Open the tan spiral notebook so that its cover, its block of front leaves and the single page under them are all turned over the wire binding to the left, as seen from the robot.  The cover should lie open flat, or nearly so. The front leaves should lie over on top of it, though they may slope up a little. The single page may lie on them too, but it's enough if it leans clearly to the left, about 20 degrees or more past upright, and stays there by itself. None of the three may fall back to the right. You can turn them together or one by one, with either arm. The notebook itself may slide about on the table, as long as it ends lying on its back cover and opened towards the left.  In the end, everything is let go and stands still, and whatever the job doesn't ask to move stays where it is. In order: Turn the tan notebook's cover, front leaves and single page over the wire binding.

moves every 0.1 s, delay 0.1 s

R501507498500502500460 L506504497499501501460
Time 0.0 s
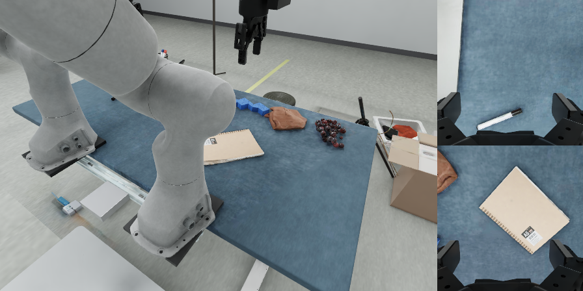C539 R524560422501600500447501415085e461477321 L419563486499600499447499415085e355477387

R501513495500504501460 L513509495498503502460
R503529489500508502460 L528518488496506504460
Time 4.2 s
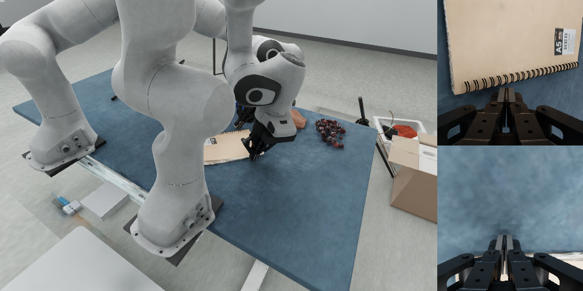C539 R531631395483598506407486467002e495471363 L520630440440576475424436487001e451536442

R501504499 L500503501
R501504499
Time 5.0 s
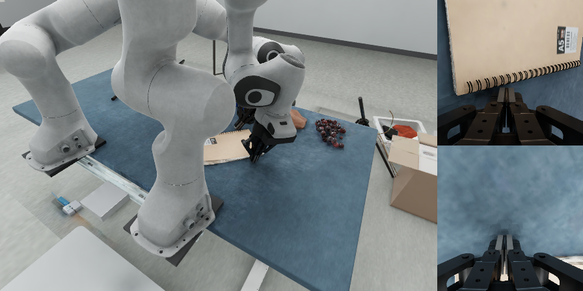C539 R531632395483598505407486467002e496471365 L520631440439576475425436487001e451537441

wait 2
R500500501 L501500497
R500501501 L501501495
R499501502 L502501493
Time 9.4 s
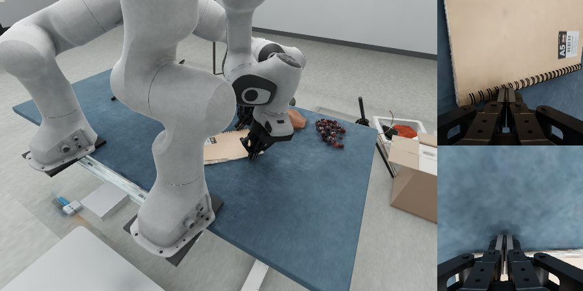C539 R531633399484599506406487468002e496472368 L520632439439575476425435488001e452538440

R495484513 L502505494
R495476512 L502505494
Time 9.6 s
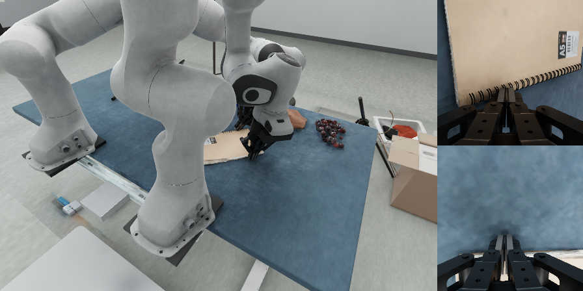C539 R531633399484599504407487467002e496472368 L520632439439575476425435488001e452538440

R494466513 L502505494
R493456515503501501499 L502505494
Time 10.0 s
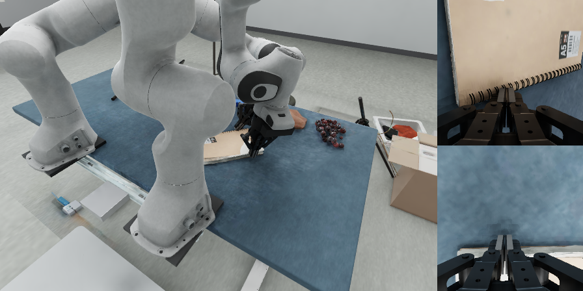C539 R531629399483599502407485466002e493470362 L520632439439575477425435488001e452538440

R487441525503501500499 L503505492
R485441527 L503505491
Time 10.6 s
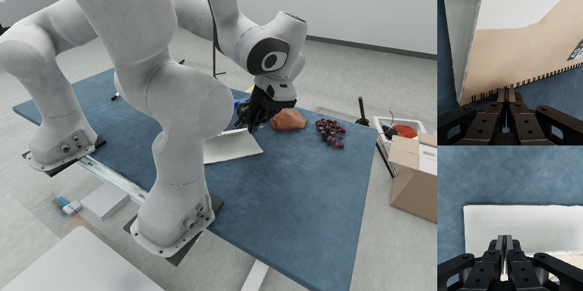C539 R529609408482598506407485466002e478469344 L520632441438575478425435487001e452538441

R485475525 L504504486498498498499
R489486511 L504504486498498498499
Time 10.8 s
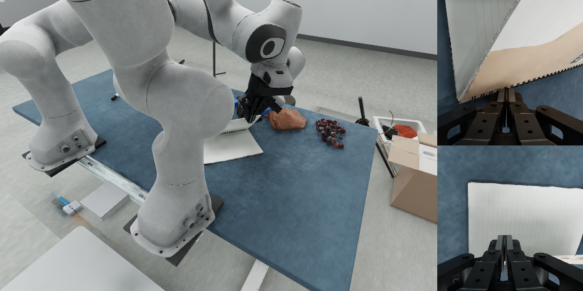C539 R527604414484598506407487465002e476469341 L520632441438576478425435487001e452538441

R493494500498502501499 L503504486498498499499
R494497495498503501499 L503504486498498499499
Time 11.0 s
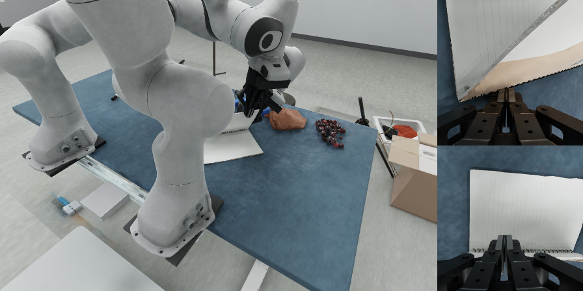C539 R526602417484599506408488464002e475469341 L520632441438576478425435487001e452538441

R494497495498503501499 L503504486498498499499
R494497495498503501499 L503504486498498499499
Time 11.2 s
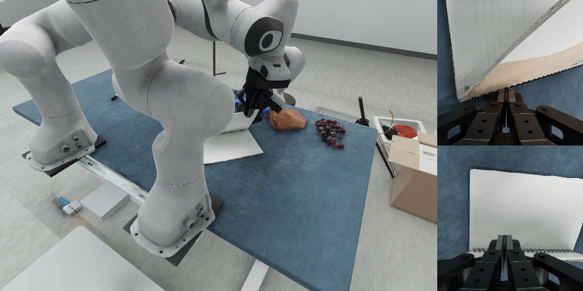C539 R526602417484599506408488464002e475469341 L520632441438576478425435487001e452538441

R494497495498503501499 L503504486498498499499
R494497495498503501499 L503504486498498499499
R494497495 L503504486498498499499
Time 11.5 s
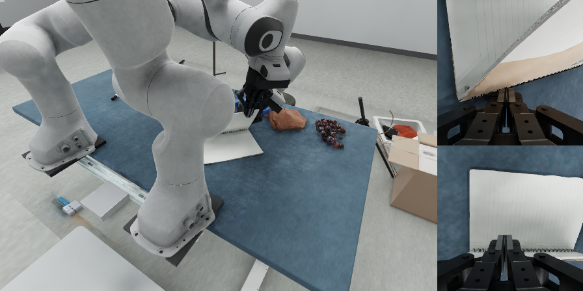C539 R526602417484599506407487465002e475469341 L520632441438576478425435487001e452538440

R495498495 L503504487498498499499
R498498497 L503504488498498499499
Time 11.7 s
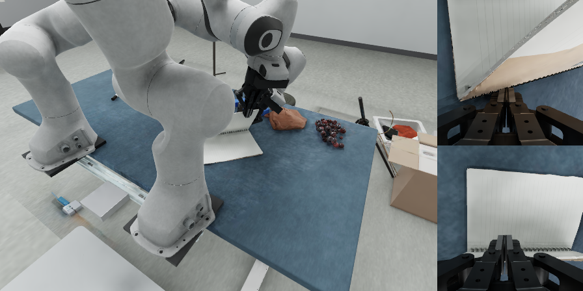C539 R525602417483598505407486466002e475469341 L520632440438576478425435487001e452538440

R500498497 L502504489498497499499
R501499497 L502504490498497499499
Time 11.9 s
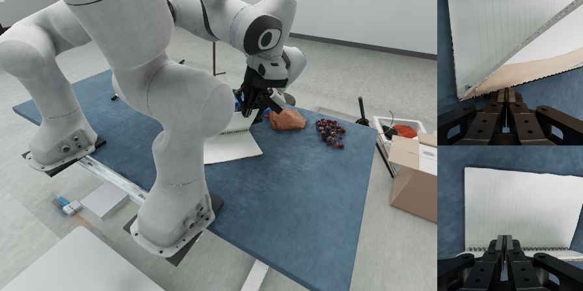C539 R525602417483598505407486467002e475469340 L521632440438576478425435487001e452538440

R502499497 L502504490498497499499
R502499497 L502504490498497499499
R502499497 L502504490498497499499
R502500497 L502504490498497499499
R502500497 L502504490498497499499
R502500497 L502504490498498499499
R502500497 L502504490498498499499
R502500497 L502504490498497499499
R498497509 L500503496498497499499
R495494522 L499501502498497499499
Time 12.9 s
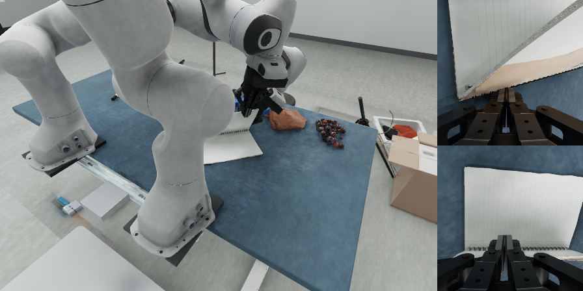C539 R524601417483598505407486467002e474469340 L521632440438576478425435487001e452538440

R491492533 L497497506497497499499
R489492542 L496493511496497498499
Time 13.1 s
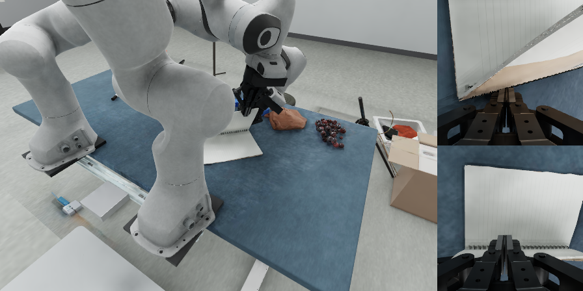C539 R524601418484599505407486467002e474469340 L521632440438576478425435487001e452538440

R488495547502499501499 L494489517493498498499
R488499549502500502499 L492485523491498497499
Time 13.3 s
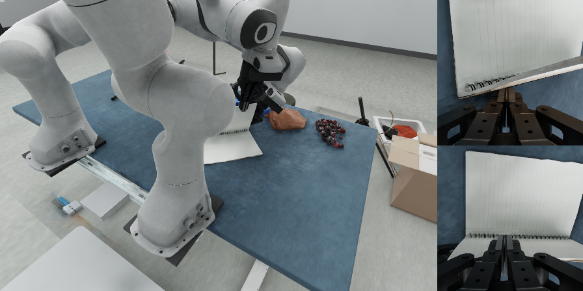C539 R522599423485599506407488467002e474469341 L521632440439576477425435487001e452538441

R490505550503500503499 L490485530490499496499
R492510551504500504499 L488485533489499496499
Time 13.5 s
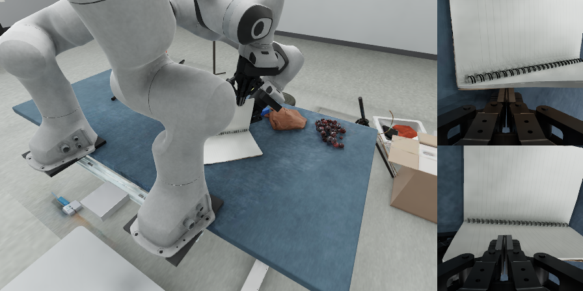C539 R519597429484598508407487466002e475469343 L520632443440576475424436489001e451538442

R494515551506500504499 L487486535489499496499
R495519551507500503499 L486486535489499497499
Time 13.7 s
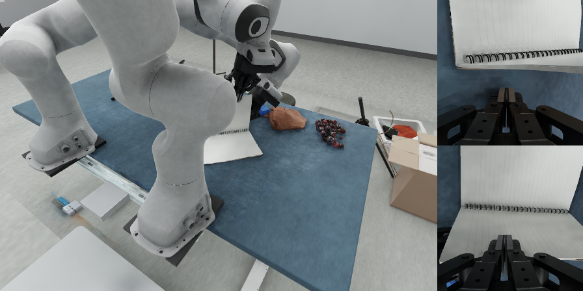C539 R517597435482598510407486466002e477469346 L519631447441575471423437491001e450538445

R496522549507499503499 L485488534490500498499
R497524547507498502499 L485488534491500498499
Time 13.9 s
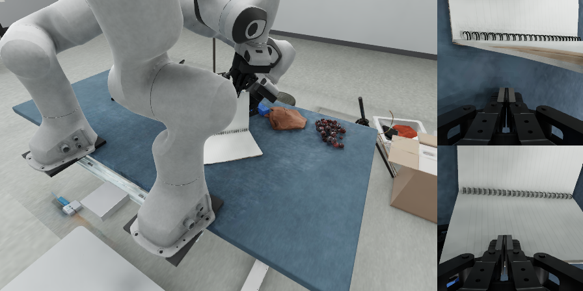C539 R516598441480597514407486467002e480468350 L518631452442575468422438493001e449538448

R498522543505498501499 L486489531493500499499
R500519540504498500499 L487490530495500500499
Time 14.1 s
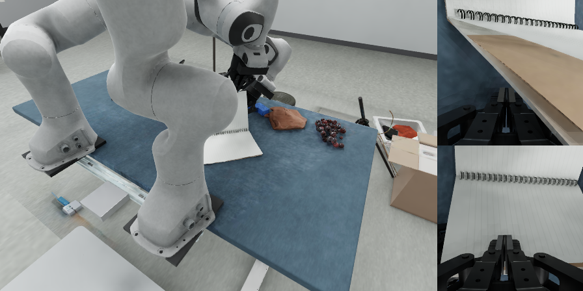C539 R514600446479596517407485466002e482468355 L517631457443575466422438495001e448538451

R501502534503498500499 L488490527497500500499
R502485530502498500499 L488491526499500500499
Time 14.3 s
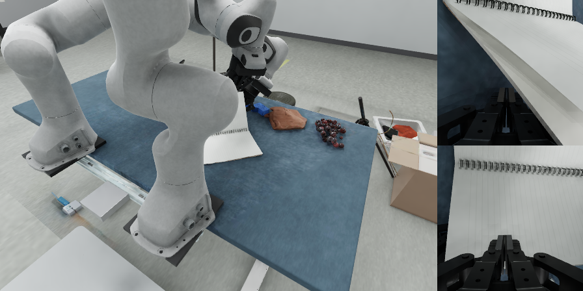C539 R513602450478596518407485466002e483469358 L516631460444574464421438496001e447539452

R506474518 L487491524502500500499
R508468505500499499499 L485490523504501500499
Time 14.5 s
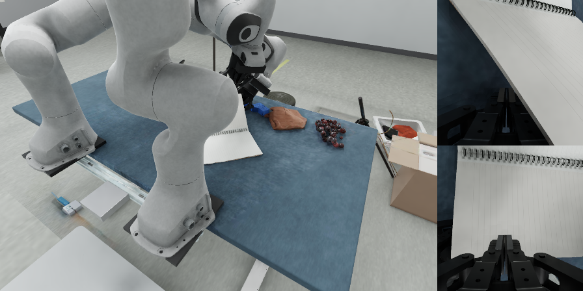C539 R513600453478596519407486465002e484469359 L515631463444574463421438495001e447539453

R512465488497499498540 L483490522507501499499
R516463475496500498540 L479490523509501499499
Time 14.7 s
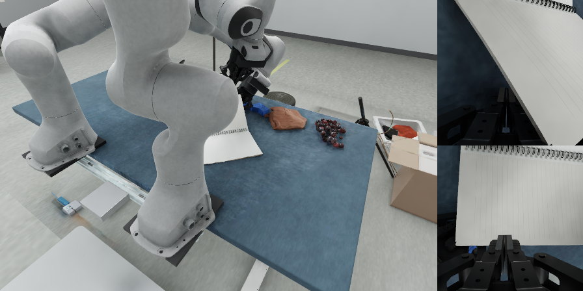C539 R514596455478596519408486464003e483469357 L515631464444575464421439495001e446538454

R519465464495500498540 L474490526511500499499
R520468455494500497540 L470490529512500499499
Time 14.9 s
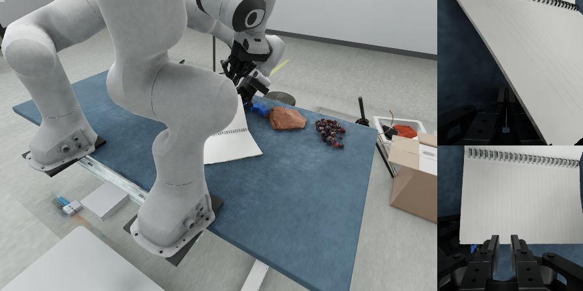C539 R515591452478596517408486464017e481468352 L515631464446576465420440493001e446536454

R520476447493500496540 L466488530512500499499
R519482442493501496540 L464485531511500500499
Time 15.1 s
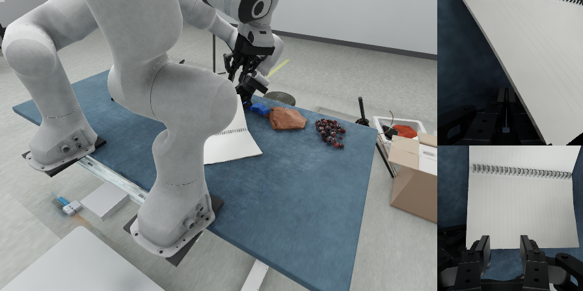C539 R518586446479597514408485465035e478469346 L514632466447579468419442491001e444531454

R518488442494501496540 L463477532510500500499
R517492443495500497537 L465470532508499501499
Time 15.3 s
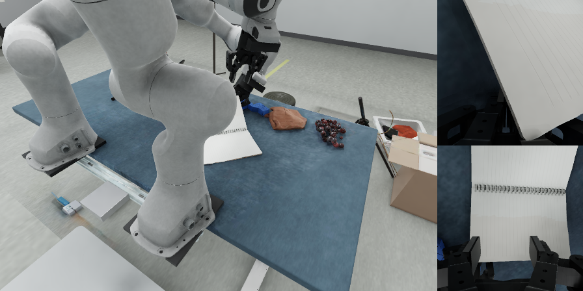C539 R520583438480597511407485465052e475469341 L512631470448581472418444488001e443527455

R514495451496500497529 L470460529507500501540
R512497459496500498520 L474452527505500501540
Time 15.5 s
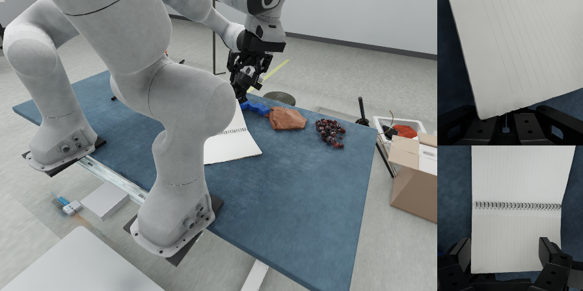C539 R522581430482598508407485467069e471470336 L509629473449582473418444487003e441523456

R509499471497499498512 L477454522504500501540
R507500480498498498500 L478458518503501502540
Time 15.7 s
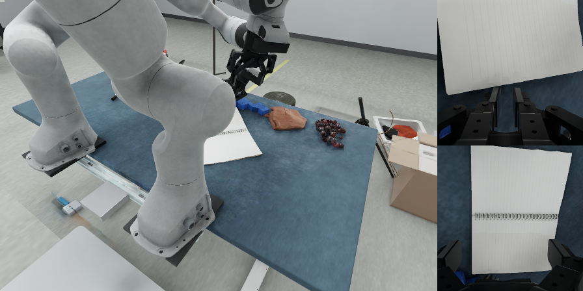C539 R523581425482598507406485468083e469471332 L508625476450583475418445485018e439520456

R506501488 L478469513502501502540
R505501492 L478478511501501503540
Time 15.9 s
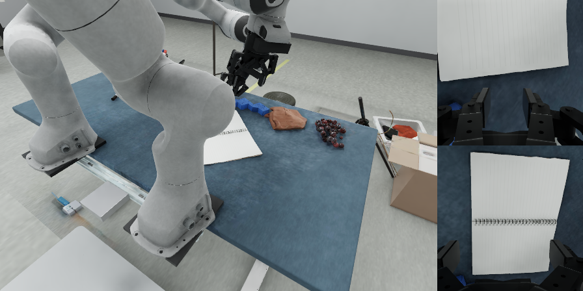C539 R524580422483598506406486468085e467472331 L508620477450583475417446484036e438517456

R505502494 L478485509501501503540
R506502494 L479487509501501503535
